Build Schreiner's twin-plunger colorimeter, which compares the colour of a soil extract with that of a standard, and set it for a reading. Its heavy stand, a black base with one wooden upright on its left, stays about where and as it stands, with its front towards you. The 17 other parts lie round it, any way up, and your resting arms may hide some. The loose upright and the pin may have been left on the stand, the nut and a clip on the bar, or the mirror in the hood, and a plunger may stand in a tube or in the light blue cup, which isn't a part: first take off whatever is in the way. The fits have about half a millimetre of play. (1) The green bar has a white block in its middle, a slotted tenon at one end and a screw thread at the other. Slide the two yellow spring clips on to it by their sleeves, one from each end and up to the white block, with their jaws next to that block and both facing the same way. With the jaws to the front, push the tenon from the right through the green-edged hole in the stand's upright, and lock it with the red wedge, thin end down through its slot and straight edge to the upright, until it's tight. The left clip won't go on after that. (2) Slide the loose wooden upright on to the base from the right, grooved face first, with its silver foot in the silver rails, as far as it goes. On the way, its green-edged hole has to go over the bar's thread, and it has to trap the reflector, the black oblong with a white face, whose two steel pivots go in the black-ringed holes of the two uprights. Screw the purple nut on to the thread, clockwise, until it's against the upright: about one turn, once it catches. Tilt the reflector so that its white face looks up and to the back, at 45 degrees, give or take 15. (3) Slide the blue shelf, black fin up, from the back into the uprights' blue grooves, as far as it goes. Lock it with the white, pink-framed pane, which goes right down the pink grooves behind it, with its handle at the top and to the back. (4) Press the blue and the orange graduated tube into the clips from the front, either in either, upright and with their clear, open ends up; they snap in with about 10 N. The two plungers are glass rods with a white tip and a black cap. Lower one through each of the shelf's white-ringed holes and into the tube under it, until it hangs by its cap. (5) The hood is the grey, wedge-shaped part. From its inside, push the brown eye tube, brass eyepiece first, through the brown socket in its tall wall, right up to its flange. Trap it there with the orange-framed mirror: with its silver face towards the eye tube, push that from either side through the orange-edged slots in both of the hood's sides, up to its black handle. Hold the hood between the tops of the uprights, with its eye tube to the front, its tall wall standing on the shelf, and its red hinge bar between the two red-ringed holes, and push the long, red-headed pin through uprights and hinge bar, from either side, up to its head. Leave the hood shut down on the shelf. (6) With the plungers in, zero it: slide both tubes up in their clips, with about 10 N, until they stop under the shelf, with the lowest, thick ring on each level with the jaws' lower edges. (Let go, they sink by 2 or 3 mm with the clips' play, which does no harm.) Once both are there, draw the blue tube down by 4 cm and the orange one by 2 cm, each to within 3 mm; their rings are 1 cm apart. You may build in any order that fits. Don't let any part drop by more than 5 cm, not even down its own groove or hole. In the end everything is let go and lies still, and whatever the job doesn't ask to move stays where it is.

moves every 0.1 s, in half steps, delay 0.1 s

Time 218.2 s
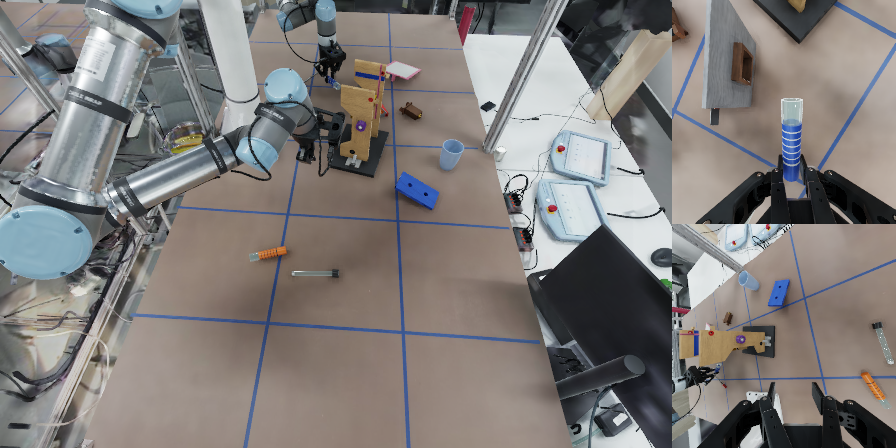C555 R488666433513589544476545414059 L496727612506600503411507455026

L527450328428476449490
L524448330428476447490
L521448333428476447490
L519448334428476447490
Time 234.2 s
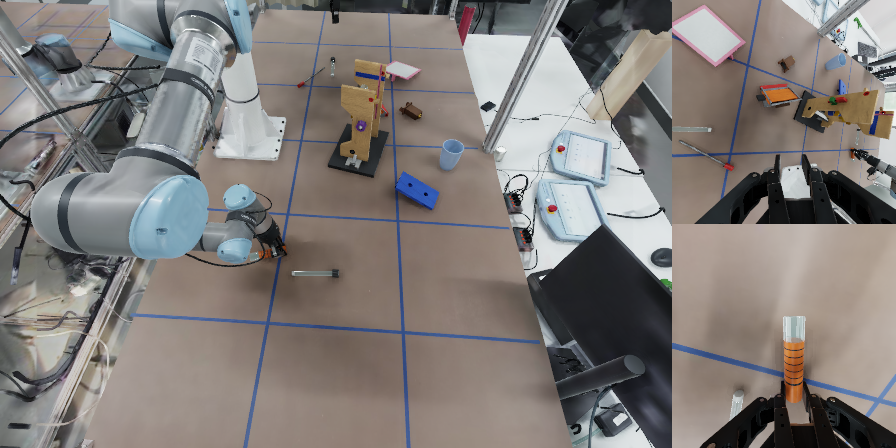C555 R459746398525597507475499597027 L502666616507589454512454412035

R499428498
R501420497
R501428497
R501436497
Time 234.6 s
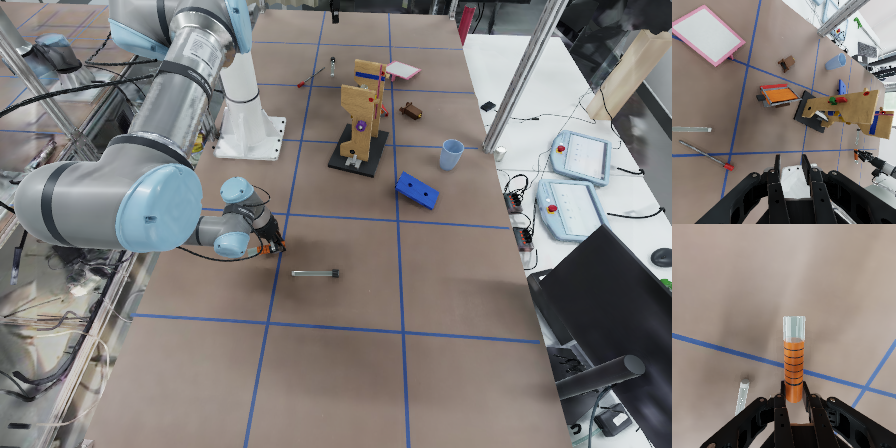C555 R459739398525597507475499597027 L502666616507589454512454412035

R501456497
R499472498
R499484498
R499492498
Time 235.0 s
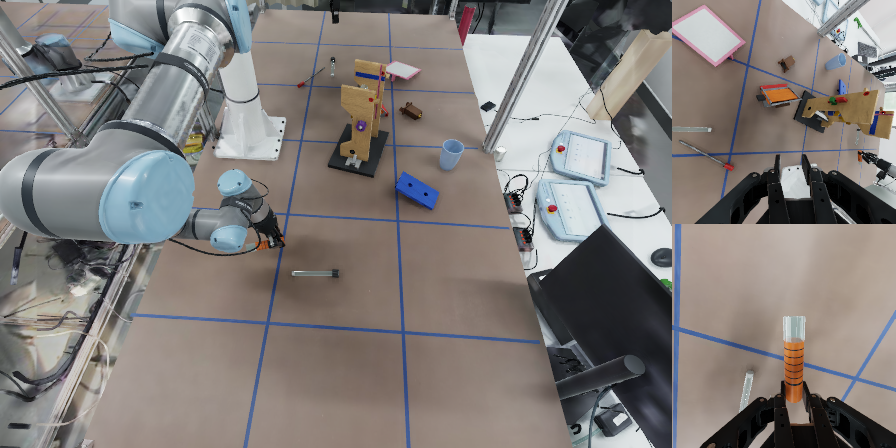C555 R459733398525597507475499597027 L502666616507589454512454412035

R499496498
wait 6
R517500500
R532502498
R564502499498496501490
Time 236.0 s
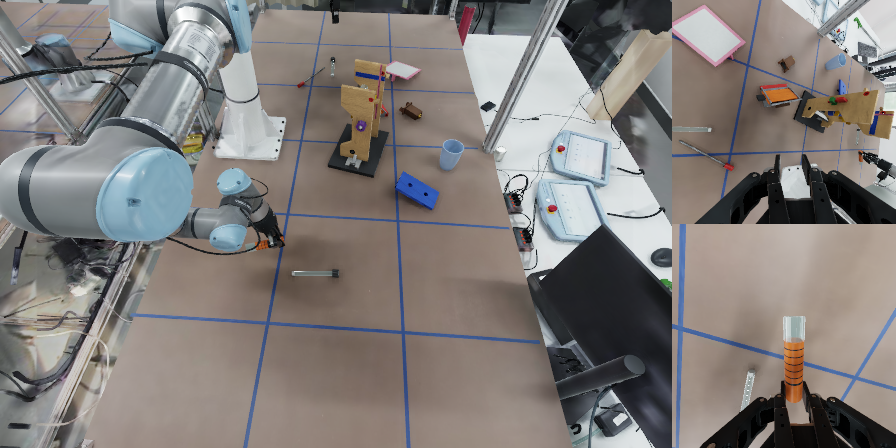C555 R459732397525597507475500597027 L502666616507589454512454412035

R591502497496494500490
R604498513481480497490
R609494531468466495490
R599486560452450493490
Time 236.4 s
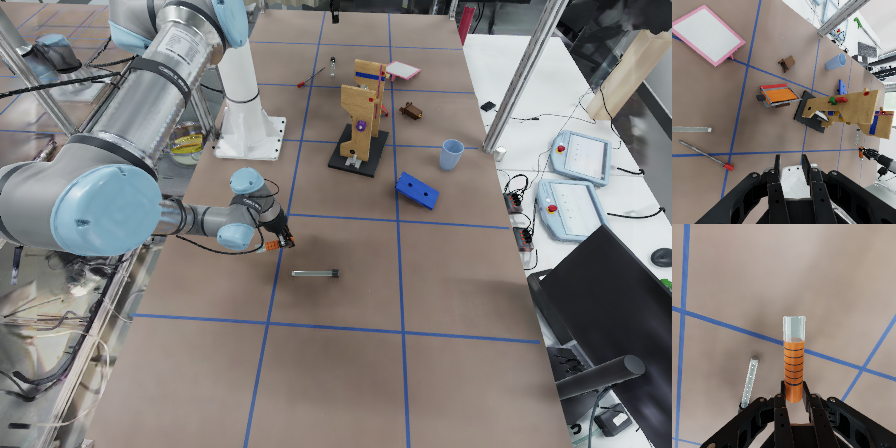C555 R468732397525597504472503596027 L502666616507589454512454412035

R587478586441438491490
R573474605432430490490
R560470616427426490490
R549468625423422489490
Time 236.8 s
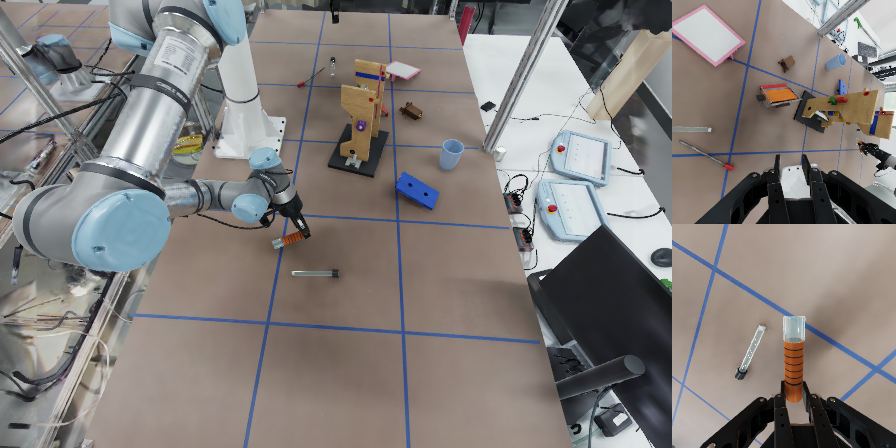C555 R479731406529595488452525584027 L502666616507589454512454412035

R544466629423422489490
R540466630423420489490
R539464633421420490490
R537464634421418490490
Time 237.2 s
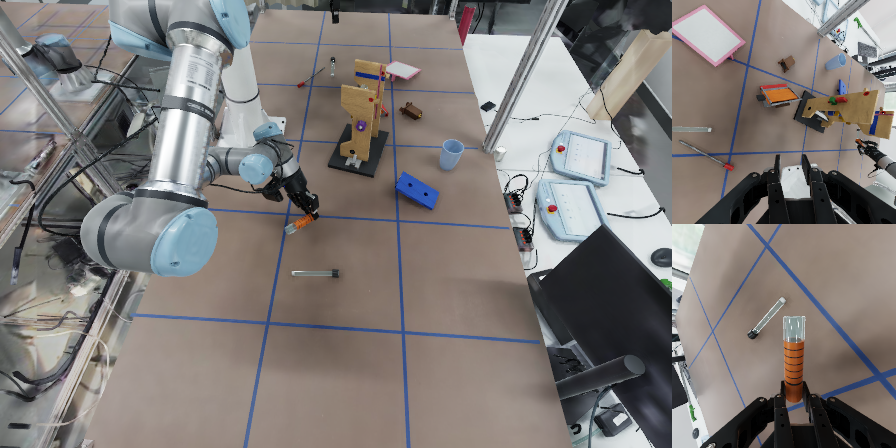C555 R485728421540586470431550552027 L502666616507589454512454412035

R538464635420418488490
R540464635418416489490
R541464637418416489490
R544466635418416487490
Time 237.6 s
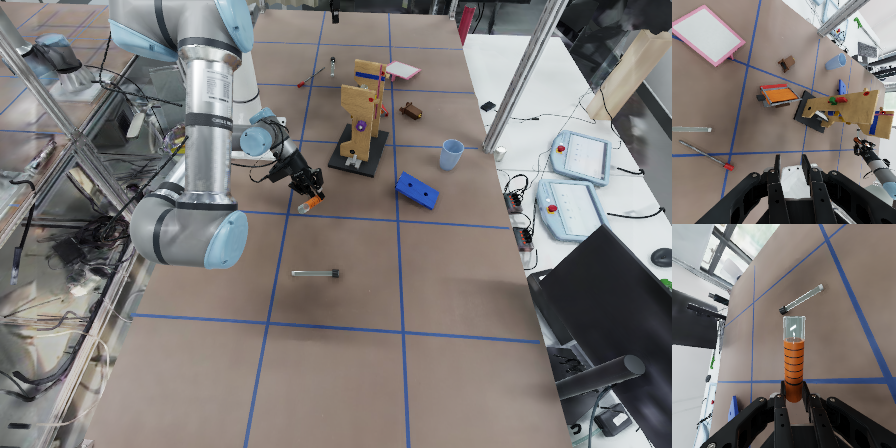C555 R490723436556572460423564507027 L502666616507589454512454412035

R544466635418416487490
R546468634418416487490
R549468636416416488490
R551468635418418489490
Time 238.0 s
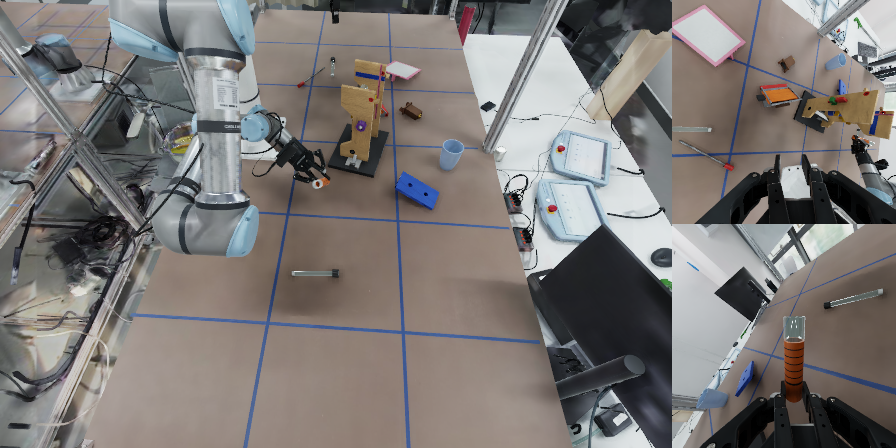C555 R495719452574555461433562459027 L502666616507589454512454412035

R551470635418418489490
R550470633420420488490
R547472632422422488490
R542474630427426488490
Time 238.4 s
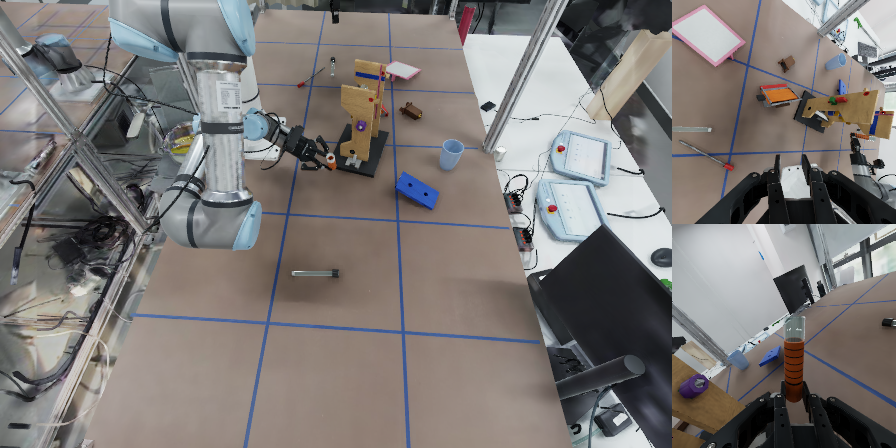C555 R501716468588540473457543421027 L502666616507589454512454412035

R537474627429430489490
R527476623435438489490
R517478620442442488490
R500482620451452491490
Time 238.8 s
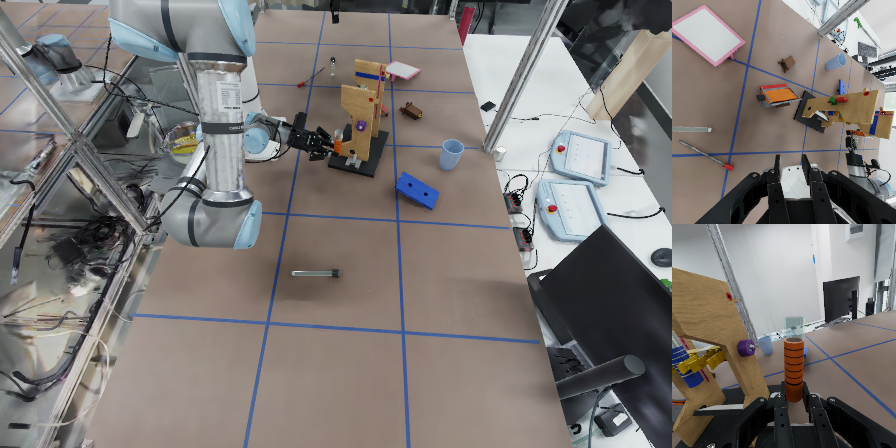C555 R506713483595531490484519403027 L502666616507589454512454412035

R485486622460462492490
R480490630472474494490
R480494637483484496490
R501492635492492497490
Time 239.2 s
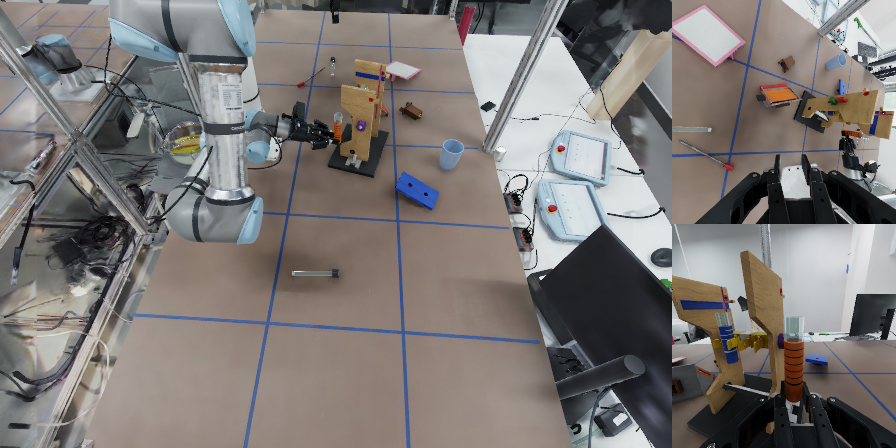C555 R505712497596527501501502400027 L502666616507589454512454412035

R522488633
R539480616
R551474598
R538482571
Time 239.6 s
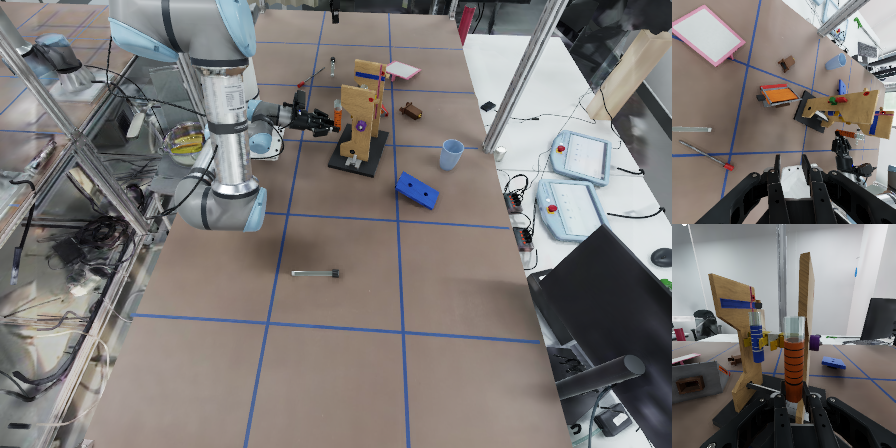C555 R506711513596526503503500400027 L502666616507589454512454412035

R521492548
R521498526
R525502509
R524502501
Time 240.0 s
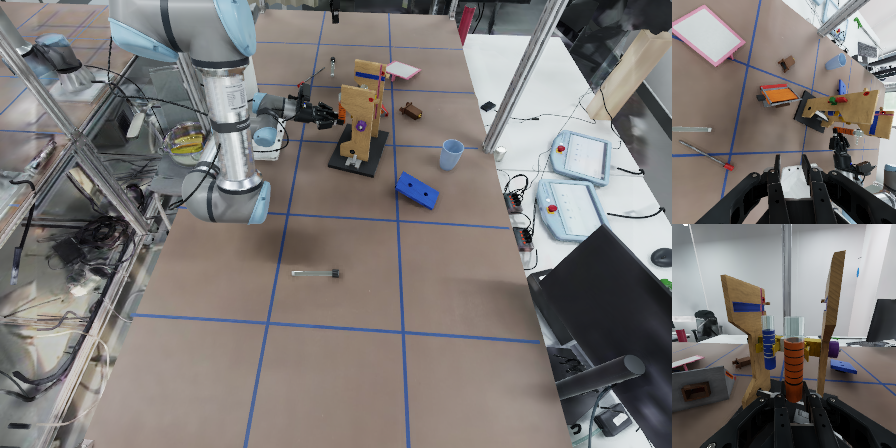C555 R510709519597526503504500400027 L502666616507589454512454412035

R519500499
R513500499
R507500502
R505500502
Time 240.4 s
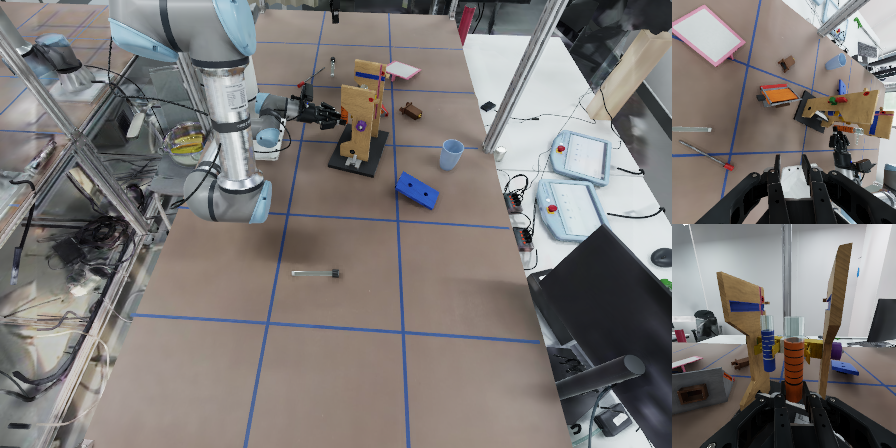C555 R512709519597526503504500400027 L502666616507589454512454412035

R503500503
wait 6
R505498496
R510496494
R518496491
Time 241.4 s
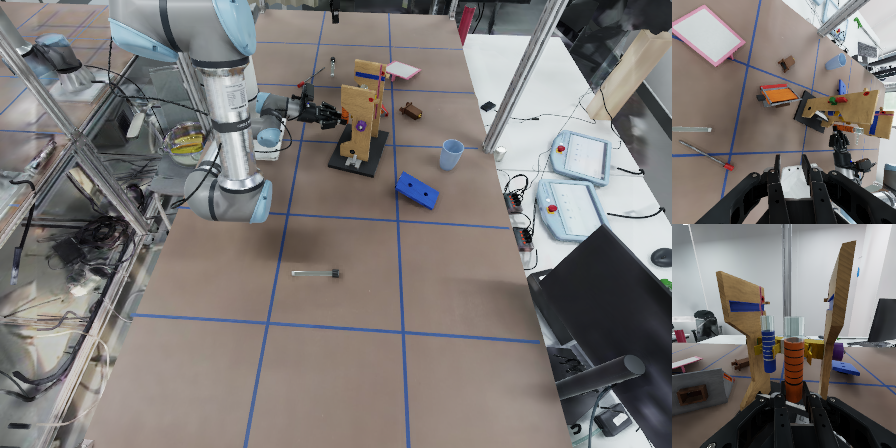C555 R512709520597526503503500400027 L502666616507589454512454412035

R523498489
R527500487
R528502489
R530502488
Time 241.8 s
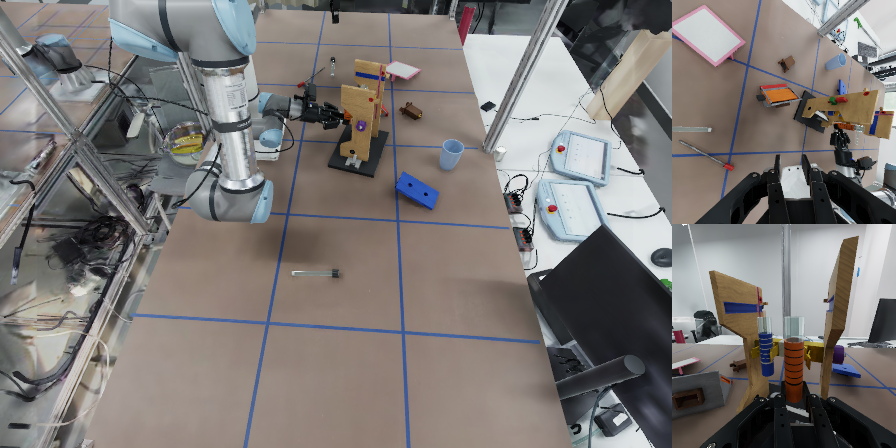C555 R515709519597526503503500400027 L502666616507589454512454412035

R530502488
R528500489
R527500492
R521500494
